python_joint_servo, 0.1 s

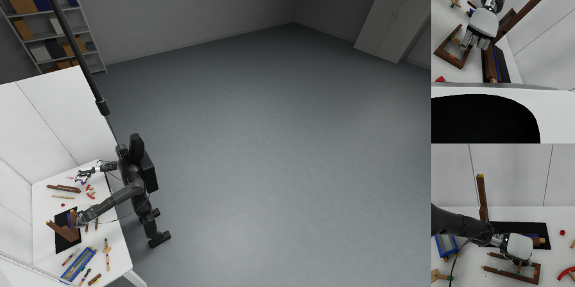R joints 11 -26 -3 -24 -31 1 -5, 404 -261 166, 53 80 -27, 66 -20 72, 54, tips -62 115 175, -56 191 167, -41 122 106, -58 127 97, -85 124 93. L joints -80 17 -132 35 31 -23 49, 425 -17 19, 12 -10 -99, -28 -96 7, 8, tips -6 139 181, -6 167 177, 5 124 115, 24 130 113, 45 130 116. Camera -29 1224 1692, -37 -59 -72, -84 53 0
right.servo_j([0.199, -0.450, -0.049, -0.423, -0.541, 0.015, -0.081])
right.gripper.move(0.054)
right.move_thumb(-0.062, 0.115, 0.175)
right.move_index(-0.056, 0.191, 0.167)
right.move_middle(-0.041, 0.122, 0.106)
right.move_ring(-0.058, 0.127, 0.097)
right.move_little(-0.085, 0.124, 0.093)
left.servo_j([-1.397, 0.296, -2.300, 0.606, 0.543, -0.409, 0.861])
left.gripper.move(0.008)
left.move_thumb(-0.006, 0.139, 0.181)
left.move_index(-0.006, 0.167, 0.177)
left.move_middle(0.005, 0.124, 0.115)
left.move_ring(0.024, 0.130, 0.113)
left.move_little(0.045, 0.130, 0.116)

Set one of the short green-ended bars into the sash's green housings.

right.gripper.move(0.052)
right.move_thumb(-0.062, 0.114, 0.176)
right.move_index(-0.056, 0.192, 0.167)
left.servo_j([-1.394, 0.303, -2.297, 0.592, 0.537, -0.393, 0.858])
left.gripper.move(0.000)
left.move_thumb(-0.006, 0.138, 0.181)
left.move_index(-0.006, 0.166, 0.177)
